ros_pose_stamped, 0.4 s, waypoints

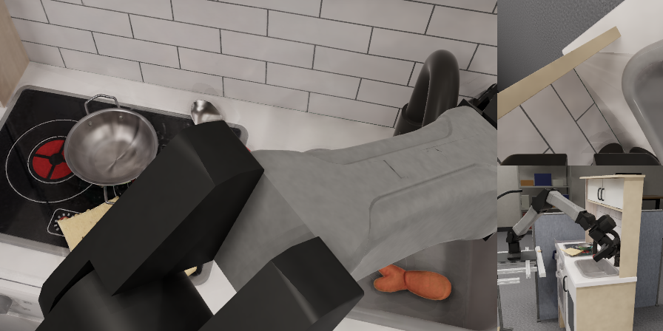R 515 -332 143, 70 -14 -70, -55 52 -65, 0. Camera 98 -205 632, 52 12 -85, 23 -97 0
pose: {position: {x: 0.5152, y: -0.3325, z: 0.1426}, orientation: {x: -0.425, y: 0.818, z: -0.242, w: 0.304}}
gripper: {position: 0.0000}

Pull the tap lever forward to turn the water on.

pose: {position: {x: 0.4977, y: -0.3285, z: 0.1287}, orientation: {x: -0.464, y: 0.793, z: -0.218, w: 0.329}}
